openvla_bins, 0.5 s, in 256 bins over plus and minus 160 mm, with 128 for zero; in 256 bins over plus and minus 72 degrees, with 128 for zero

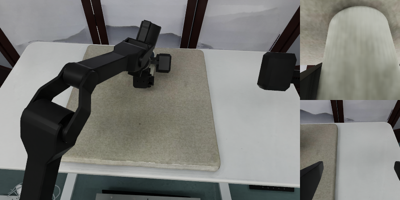R 287 -61 394, 7 -28 96, 100 7 -6, 86. L -22 -137 723, 4 -14 99, -100 -7 3, 77. Camera 609, 1 -58 -81

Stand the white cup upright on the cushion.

128 128 128 128 128 128 255 129 130 131 128 128 128 212
